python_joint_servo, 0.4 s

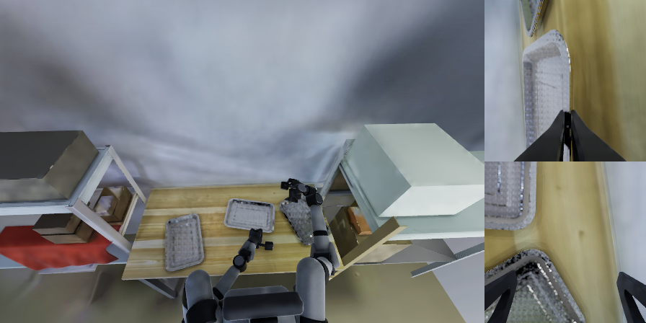R joints -17 27 7 -92 -32 4 -82, 599 -261 163, 37 43 -82, 93 -18 32, 90. L joints 17 22 -42 -116 -84 11 -24, 416 -85 44, 73 -51 -46, -47 10 -87, 6. Camera -53 47 1164, 68 -4 -73, -5 -100 0
right.servo_j([-0.304, 0.473, 0.115, -1.603, -0.558, 0.075, -1.433])
right.gripper.move(0.090)
left.servo_j([0.299, 0.383, -0.740, -2.032, -1.460, 0.196, -0.426])
left.gripper.move(0.006)

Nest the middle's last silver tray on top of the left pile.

left.servo_j([0.306, 0.422, -0.766, -2.124, -1.475, 0.228, -0.486])
left.gripper.move(0.000)
